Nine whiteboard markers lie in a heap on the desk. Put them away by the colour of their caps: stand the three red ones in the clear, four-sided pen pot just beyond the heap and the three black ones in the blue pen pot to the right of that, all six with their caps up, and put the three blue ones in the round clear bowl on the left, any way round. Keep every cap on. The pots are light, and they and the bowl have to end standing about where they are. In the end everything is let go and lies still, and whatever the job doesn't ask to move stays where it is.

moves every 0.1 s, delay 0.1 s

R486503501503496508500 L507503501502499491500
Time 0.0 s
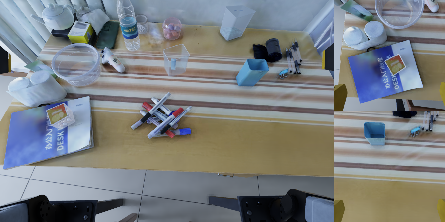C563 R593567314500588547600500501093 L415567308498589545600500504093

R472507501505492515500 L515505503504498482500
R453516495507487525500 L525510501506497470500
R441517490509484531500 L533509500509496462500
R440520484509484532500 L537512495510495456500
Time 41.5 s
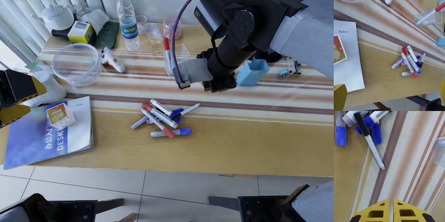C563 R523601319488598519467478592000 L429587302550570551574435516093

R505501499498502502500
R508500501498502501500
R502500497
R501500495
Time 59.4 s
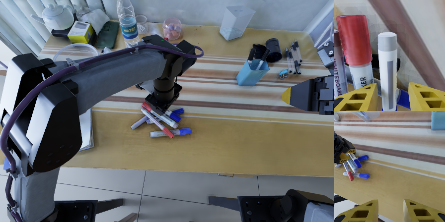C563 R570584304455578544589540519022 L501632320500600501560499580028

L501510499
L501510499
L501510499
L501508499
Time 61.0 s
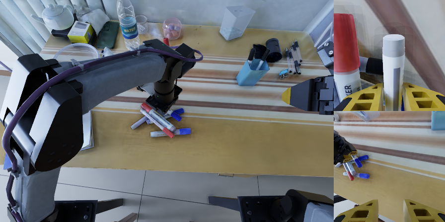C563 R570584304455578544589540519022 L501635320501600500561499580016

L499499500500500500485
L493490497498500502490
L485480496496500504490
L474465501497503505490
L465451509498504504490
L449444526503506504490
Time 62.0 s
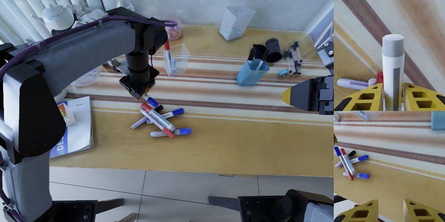C563 R570584304455578544589540519022 L476622332494600498564505577016

L420452543513509508490
L420456543513509509490
L420458543513508509490
L420461543512508509490
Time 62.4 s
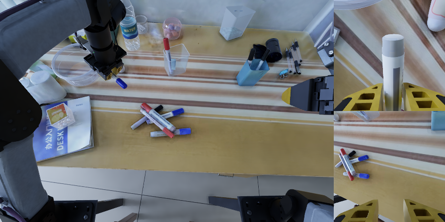C563 R570584304455578544589540519022 L450615345489599506567503574016

L420467543511507510490
L427478539510505510490
L434491535507503509490
L456498525505501507490
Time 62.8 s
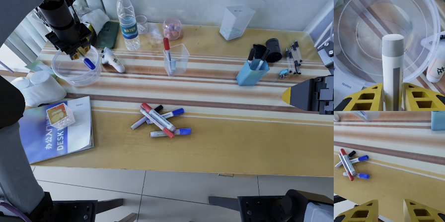C563 R570584304455578544589540519022 L427609357484598515568500573016

L474498521506500505490
L487493514506500504490
L493489512506500504490
L494489512506500503490
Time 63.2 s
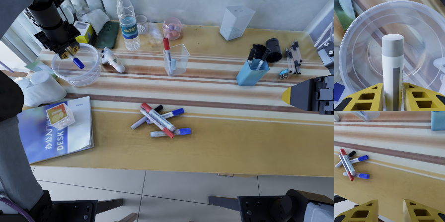C563 R570584304455578544589540519022 L421611358483598514568502573016

L495489512507500503490
L495489511506499503490
L495489511506499503490
L495489510506499503490
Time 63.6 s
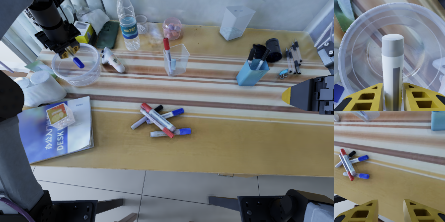C563 R570584304455578544589540519022 L420610360482597515568501573016

L496492507504499503490
L498496504
L499497502
hold
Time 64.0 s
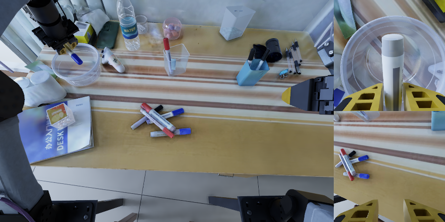C563 R570584304455578544589540519022 L419608361479596519568500573016

hold
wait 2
L497507508503500499490
L494513517506500499490
L497527518506500499490
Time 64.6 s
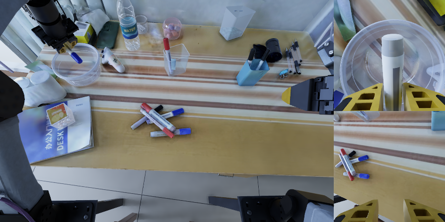C563 R570584304455578544589540519022 L419609364479595522568498573016

L500539514505501499490
L501545506502501499490
L501540502501501499490
L501527502502501499490
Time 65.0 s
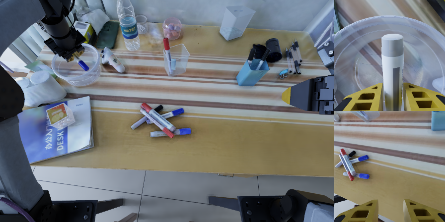C563 R570584304455578544589540519022 L419623364479596521568499573016

L501521500501501499490
L500518496499501499490
L500517492497501499490
L500512493
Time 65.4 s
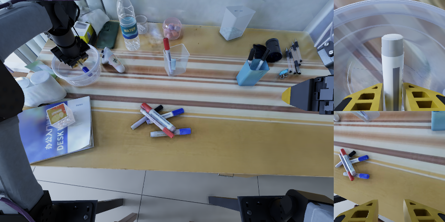C563 R570584304455578544589540519022 L419629364479596521568499573016

L501509494
L500506496
L500506495
L500506495
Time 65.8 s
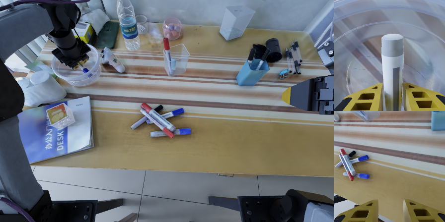C563 R570584304455578544589540519022 L419630364479596521568499573016

L501506495
L501505495
L501504496
L501502498
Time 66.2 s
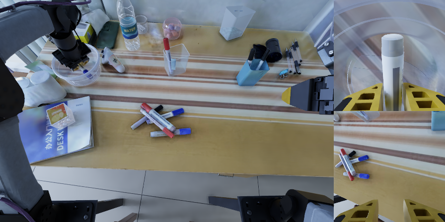C563 R570584304455578544589540519022 L419631362479596519568501573016

hold
hold
hold
hold
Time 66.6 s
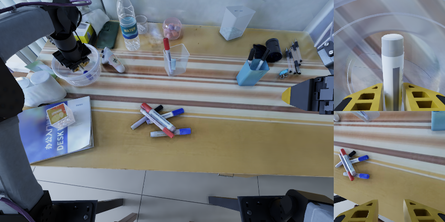C563 R570584304455578544589540519022 L419631362480596519569500573016

hold
hold
L499499500500499500514
L499499500500500500510
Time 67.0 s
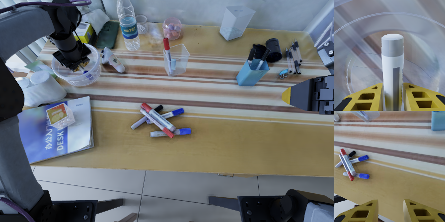C563 R570584304455578544589540519022 L419631362480596519569500573017

L500499501501500500507
L500499501
hold
hold
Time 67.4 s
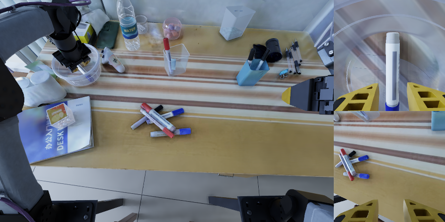C563 R570584304455578544589540519022 L419631363480596519568500573025

hold
R492503507500500498505 L502488492498500500500
R484505514501499495505 L504477486496501499500
R466512520501495492500 L507457483500504495500
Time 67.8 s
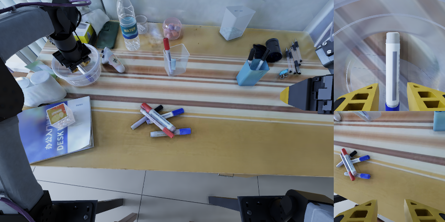C563 R566584305454578542589540523026 L419632362480596518568501573025

R457518525500494490500 L509436483505508491500
R444526525499489488500 L514419475515515485500
R437531526498486487500 L518416463521521480500
R433532524498483486500 L520429445521524478500
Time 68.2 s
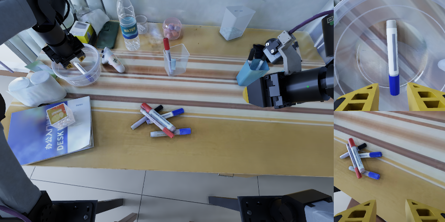C563 R545592308453584528585534540026 L422615352493597525575488565025

R432530524500482486500 L523439443521526477500
R434530521500481486500 L525449437520527476500
R436533519498480486500 L526454432519528475500
R438535519498480486500 L526457428520527475500
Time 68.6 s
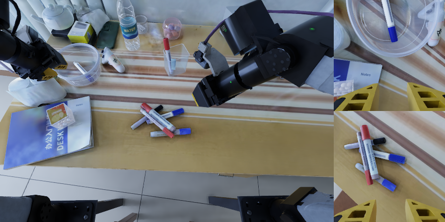C563 R522601312457589513577528557026 L425601332518591539580464548025

R440537518498480486500 L527458425520526476500
R448537515498484487500 L524465431517522479500
R456537513499489489500 L520471439514519482500
R478533509498495491500 L513482459509512488500
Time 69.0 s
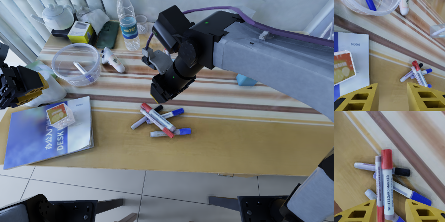C563 R493612320461592504564525573026 L427589308543575550577440523025

R495530506498499492500 L507490474505506493500
R508521503498501492500 L508493486503504495500
R510514502499501493500 L508493491502503496500
R510510503500501493500 L509493494502503496500
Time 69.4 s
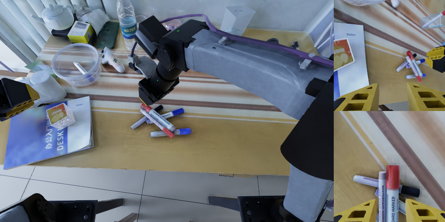C563 R490618321463593502564524573026 L427588303547572551576437519025

R511509502500501493500 L509493494502503496500
R511510502500501493500 L508493495502502497500
R512512501499501493500 L508494495501502497500
R511511499499501494500 L507495496501501497500
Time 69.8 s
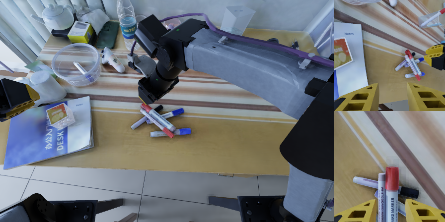C563 R490618322464593503564523573026 L428588303548571551575436517025

R509507499499501495500 L505497497
R506504498499500497500 L503498498
R504503498
R502502499
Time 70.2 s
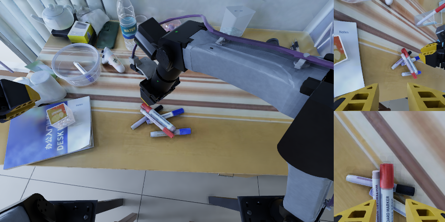C563 R491620321467594503565521573026 L429587302551570551574434517025

R501502499
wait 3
R495505500501500501500
R491509500
R488519501502501501500
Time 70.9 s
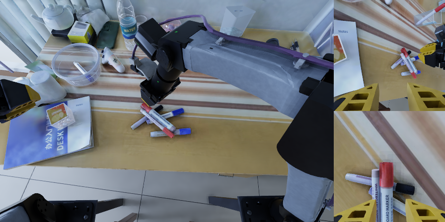C563 R492620321468595502565521573026 L429587302551570551574434517025

R484528503
R483533503
R483535502502501502500
R487527503501502501500
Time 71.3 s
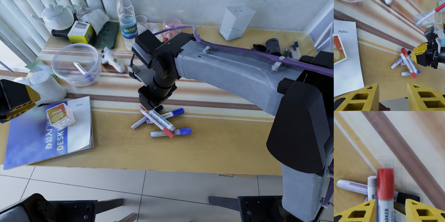C563 R489630321470595501565520574026 L429587302551570551574434517025

R490518503
R494512504501502502500
R496510504501502501500
R496508503
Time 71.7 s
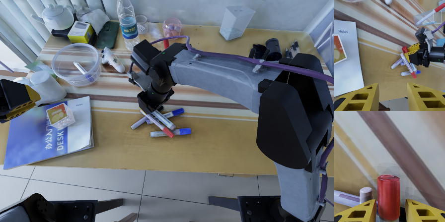C563 R488634321470595500565520573026 L429587302551570551574434517025

R497507502
R496503503501502502500
R496502503502502502500
R496502503502502502500
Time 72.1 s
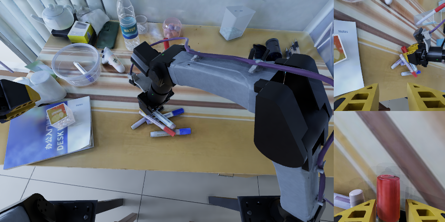C563 R488636321471596500565520573026 L429587302551570551574434517025

R496502503501502502500
R497501502501502502500
R497501501
hold
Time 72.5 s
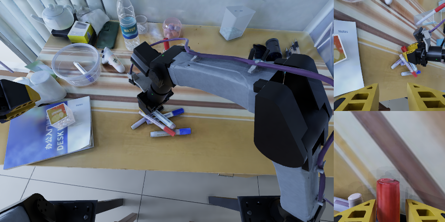C563 R488636321470595501566520572026 L429587302551570551574434517025

hold
hold
hold
hold
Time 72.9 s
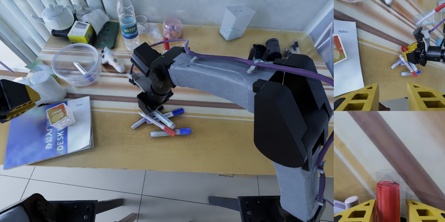C563 R487636322469595502566520572026 L429587302551570551574434517025

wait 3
R500499499500500500474
R500499499500500500474
R501499500500500500482
R501499500500500500482
